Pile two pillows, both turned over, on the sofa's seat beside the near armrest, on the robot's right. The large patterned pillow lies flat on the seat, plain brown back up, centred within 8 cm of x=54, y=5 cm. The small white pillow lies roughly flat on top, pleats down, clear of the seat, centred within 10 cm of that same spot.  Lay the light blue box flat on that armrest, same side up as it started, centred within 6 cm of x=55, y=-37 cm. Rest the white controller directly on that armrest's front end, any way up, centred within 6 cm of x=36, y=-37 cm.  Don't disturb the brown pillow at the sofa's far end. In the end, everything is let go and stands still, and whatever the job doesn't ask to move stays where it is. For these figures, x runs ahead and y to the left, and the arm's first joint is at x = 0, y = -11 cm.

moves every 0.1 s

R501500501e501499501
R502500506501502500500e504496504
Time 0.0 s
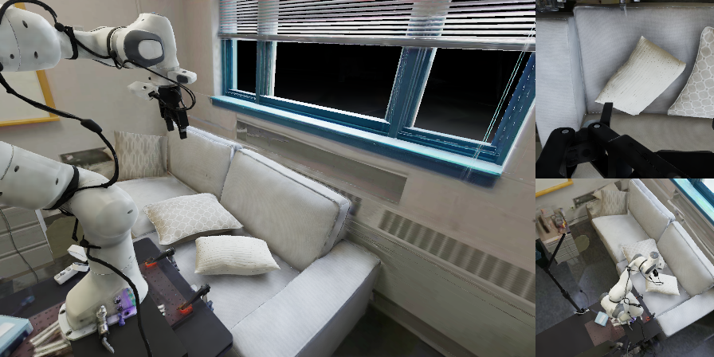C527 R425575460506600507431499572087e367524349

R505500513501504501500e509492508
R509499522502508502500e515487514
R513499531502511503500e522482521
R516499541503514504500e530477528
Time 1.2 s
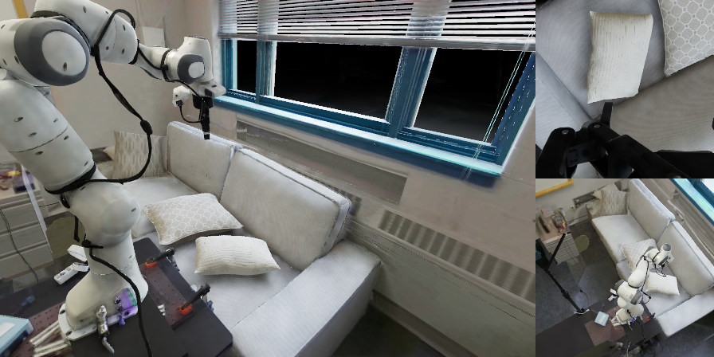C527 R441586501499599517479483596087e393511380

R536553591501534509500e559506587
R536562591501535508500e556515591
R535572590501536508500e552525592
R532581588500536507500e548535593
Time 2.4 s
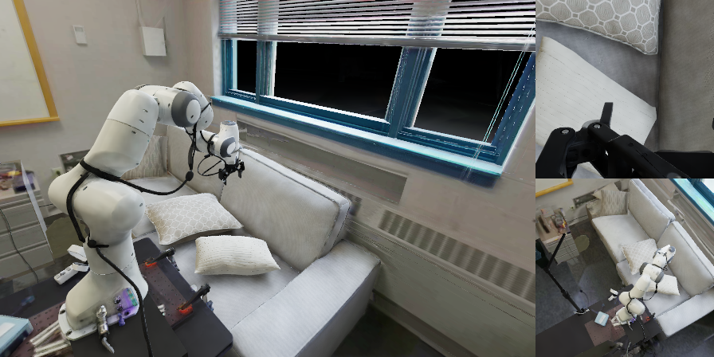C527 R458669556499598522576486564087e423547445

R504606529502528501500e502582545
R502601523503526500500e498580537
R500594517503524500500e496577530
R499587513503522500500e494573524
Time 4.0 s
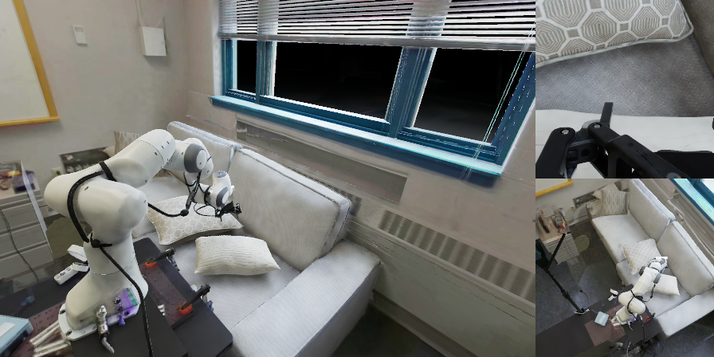C527 R453729558507596525597488520087e421592460

R502501504
R501501502
hold
hold
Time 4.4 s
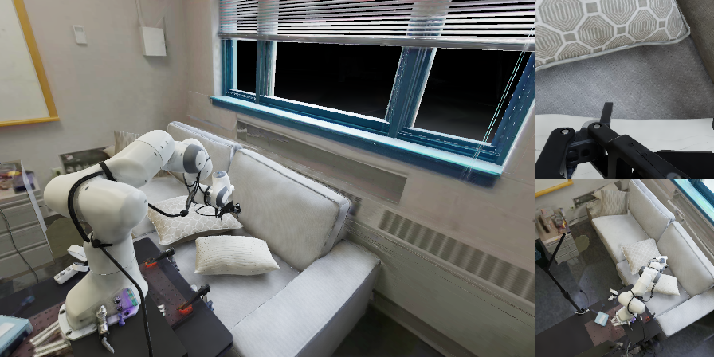C527 R453729559508596526597487519087e420592461

hold
hold
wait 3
R500515498
R501530497
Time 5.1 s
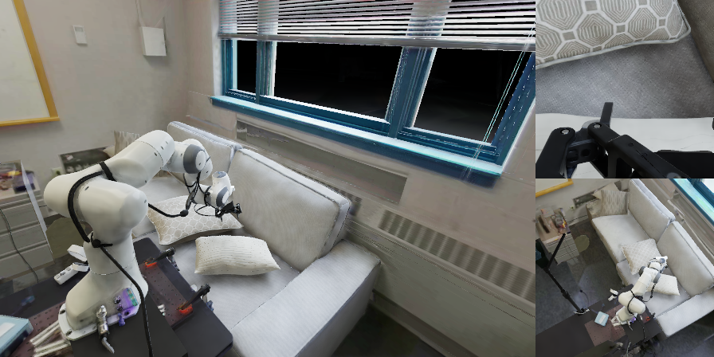C527 R453730558508596525597487519087e420594461

R502543497499500501500
R502540498
R504543500e495549495
R505544502e494555491
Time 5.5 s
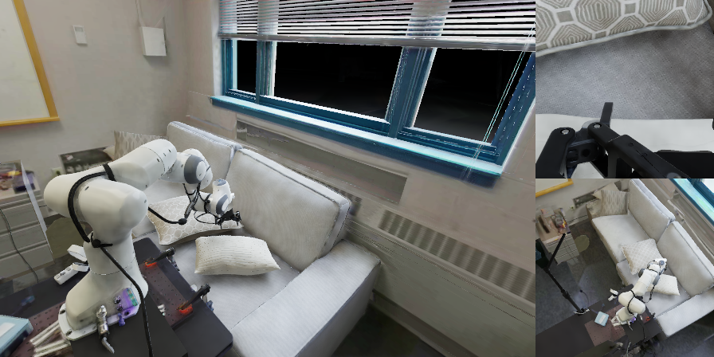C527 R453742556508597523598488518087e420604460

R504537504
R502535506
R501534507
R505531501500499500500
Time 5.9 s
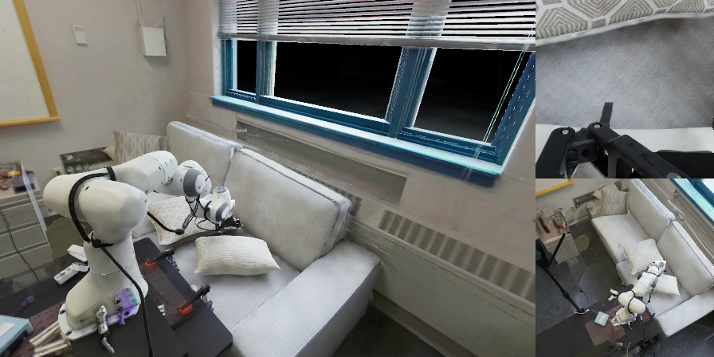C527 R454753555507597522598488518087e419616457

R509529496498500501500
R513522485495500502500
R515516476494501503500
R506509470492496503500
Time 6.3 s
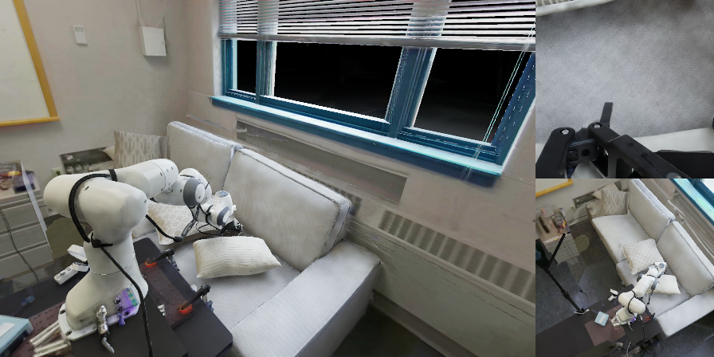C527 R455759551507598517598490518087e419623455

R495505466491490503500
R480502461489484503500
R469499458488480504500
R463496457488477504500
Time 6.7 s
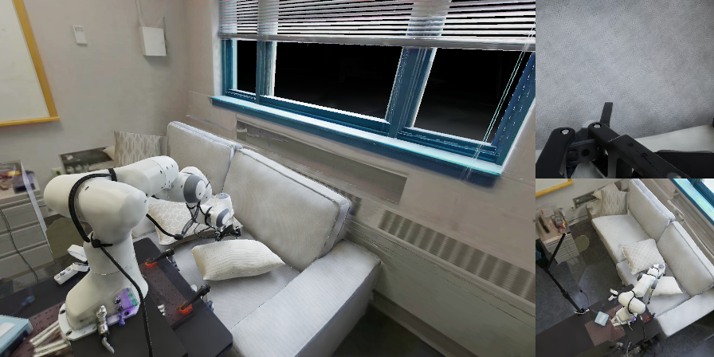C527 R452762543504599510595493531087e419620456

R461493456488476503500
R465491455490474502500
R468490455491473502500
R473490455494471502500
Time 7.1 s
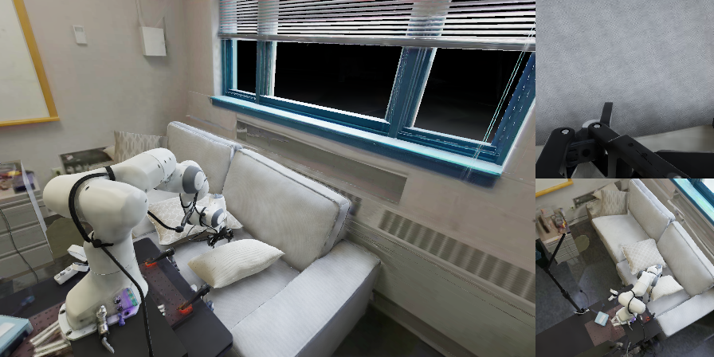C527 R443763533502600501585498553087e418612459

R476490456495470501500
R479490455496470501500
R479490455497470501500
R481489456496469502500
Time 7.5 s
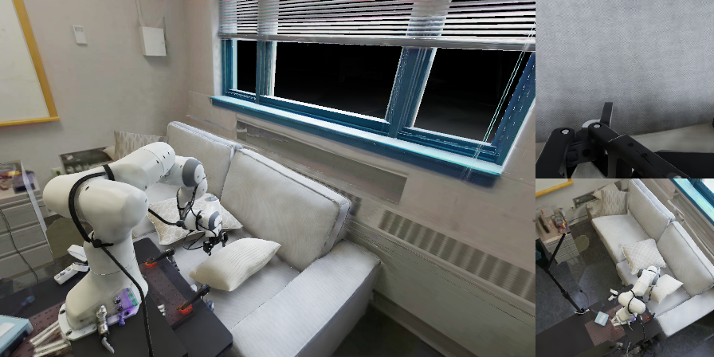C527 R439763523504600497567500574087e418605460

R482488456496469502500
R486487457495469502500
R489487457494470503500
R493487457493470503500
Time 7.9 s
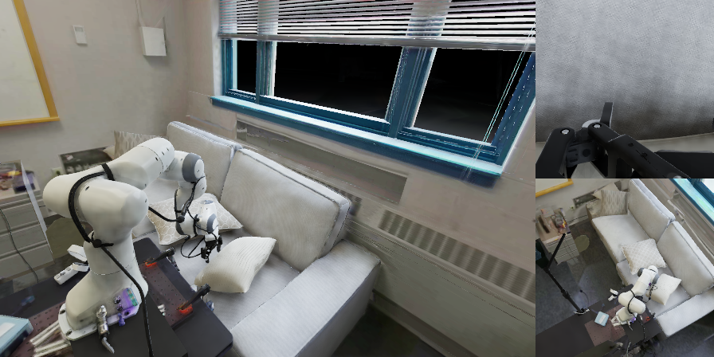C527 R437763512505599491543505590087e418601461

R496487458493470503500
R498487459493470503500
R499487460493470503500
R501487461493470504500
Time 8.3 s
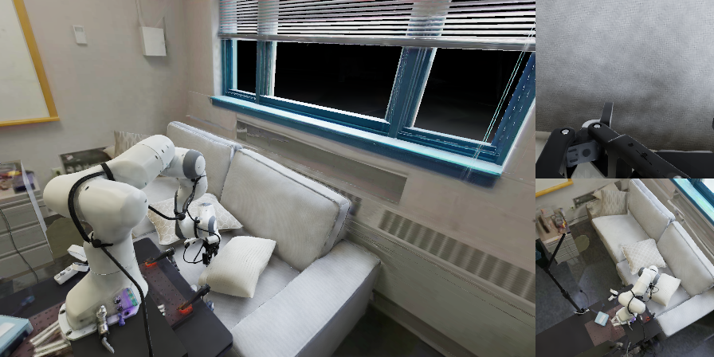C527 R438763501508598485518513597087e420598461

R502487462493470505500
R506487463493470506500
R508487464492470506500
R511488465492470507500
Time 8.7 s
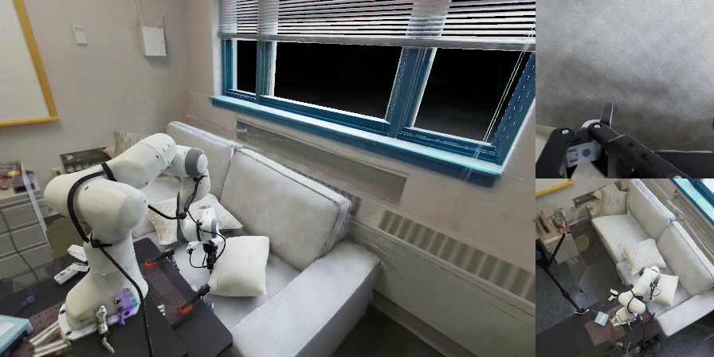C527 R442763492511597480491521597087e423596460

R512488465492470507500
R513488467492470507500
R514488468491470507500
R515488471491470507500
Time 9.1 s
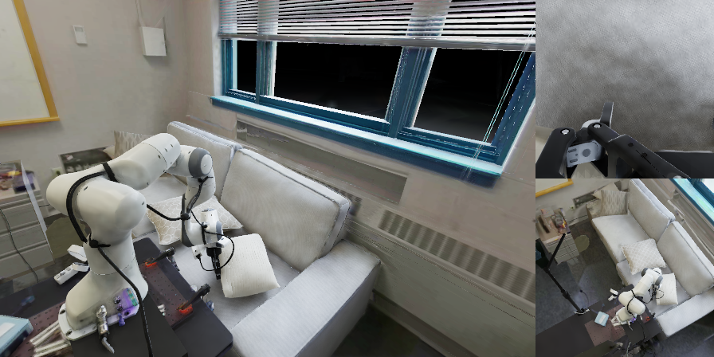C527 R449763483514596475464528589087e428595458

R516488473491470508500
R518488476492470508500
R520488478492470509500
R521489481492470509500
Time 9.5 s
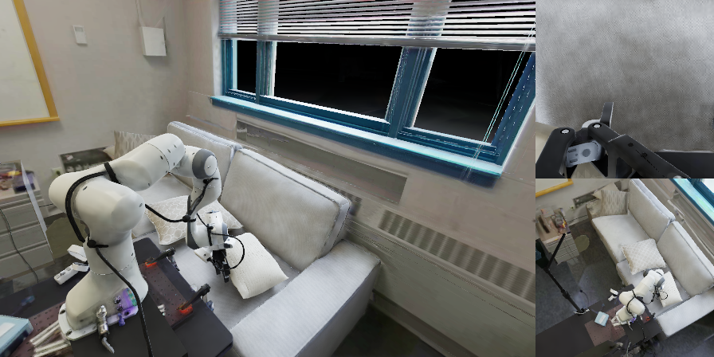C527 R457762477517594470440534573087e433595456

R522490482492470509500
R521491488493471509500
R520492492494473508500
R515491504497480506500
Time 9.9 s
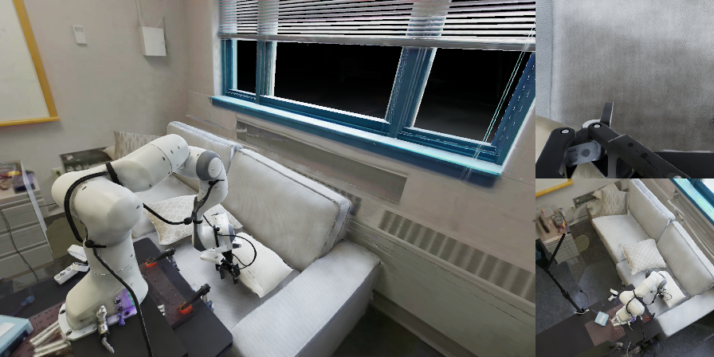C527 R466761472520593468423535553087e438594453

R511490513499486505500
R501467511500491504500
R493444505500493504500
R486424497499495505500
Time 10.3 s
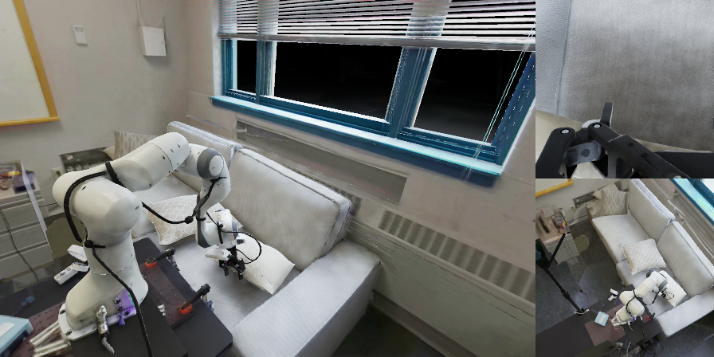C527 R471755475522593469420535548087e439589452

R481409489498496505500
R480426487498496506500
R479448486499496506500
R480471486499496506500
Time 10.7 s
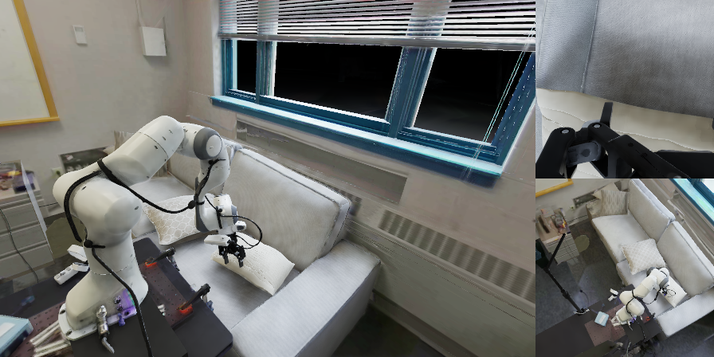C527 R470737475522592468420535548087e439573450

R481486487499496506500
R483493490499496505500
R485494493500496505500
R489493496500497504500
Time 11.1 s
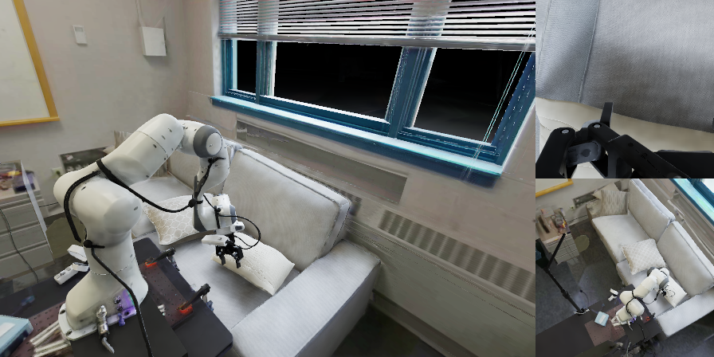C527 R467736473519592467418533546087e439571449

R494492499501498502500
R498494501
R499497501
hold
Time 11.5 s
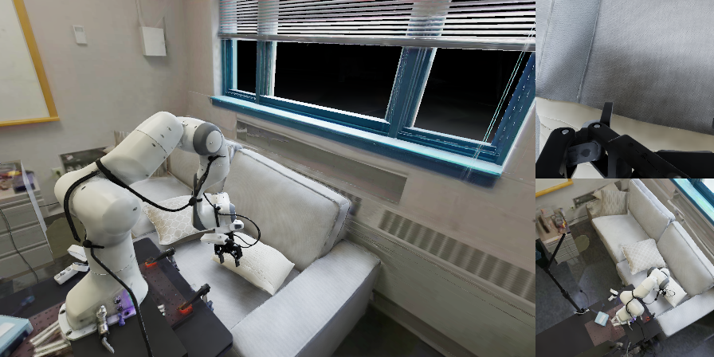C527 R466734472519593468417532545087e440568448

R499503501
R500503502
R500503502
R501503502
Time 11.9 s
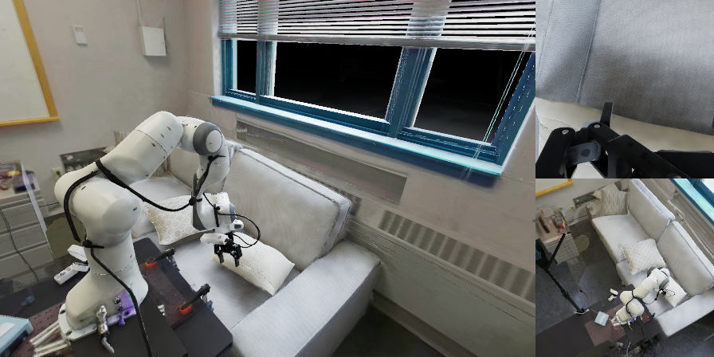C527 R466734472518593468416532545087e440568448

R501503501
R501503501
R501503500
R501503500
R501503500
R501503500
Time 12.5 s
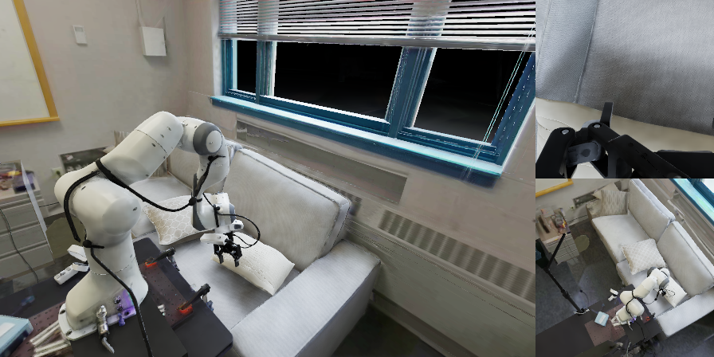C527 R465734472518593468416531545087e440568448

R502502501
R502501501
R502501502
R502500502
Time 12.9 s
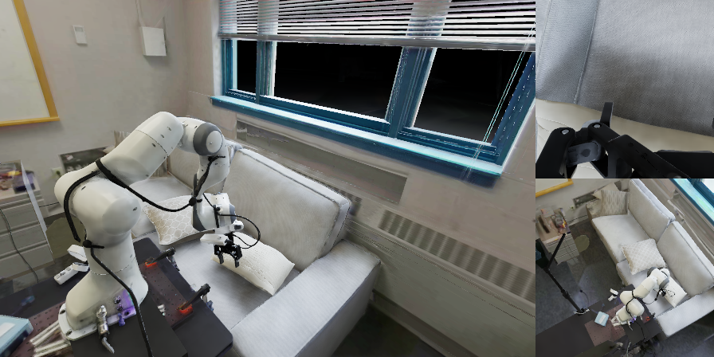C527 R466735472518593468416532545087e440568448

R501501502
hold
hold
hold
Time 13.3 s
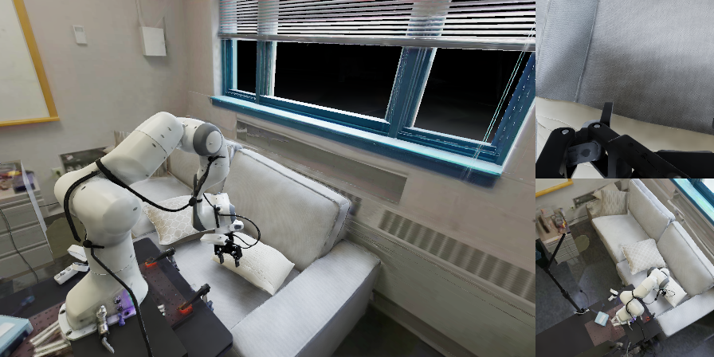C527 R466735473519593469416532545087e439569448

hold
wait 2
R497500503498498499500e497502503
R487504512495493495500e486508511
R475507525491486489500e469516522
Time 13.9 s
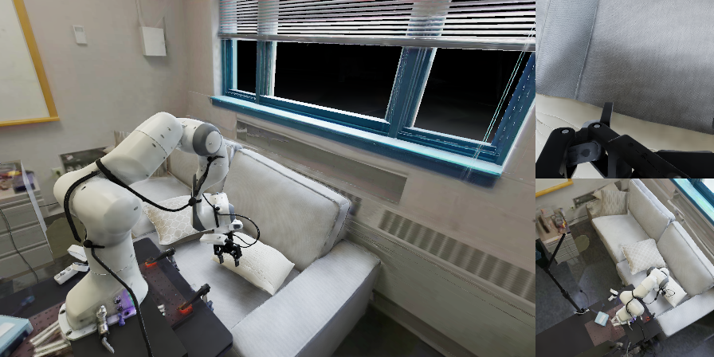C527 R465735474522592468416534541087e437570450

R463510541487479480500e449526533
R453508558488475472500e431535538
R447504573492472465500e419541537
R445498581499471462500e415544530
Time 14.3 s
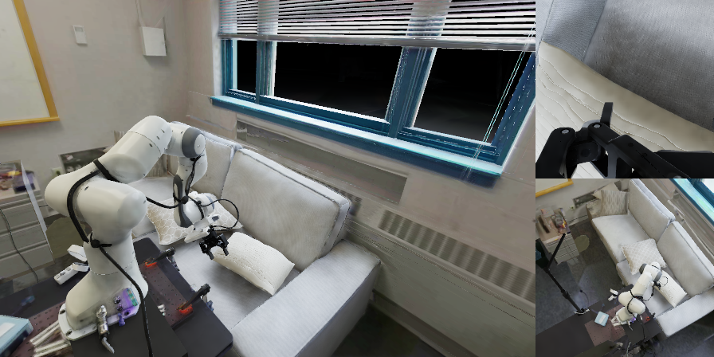C527 R450736490554579470421560515087e418577459

R447492582505473463500e420543520
R454489572508478468500e435539511
R470491552508485477500e458530505
R488496529505493487500e482520502
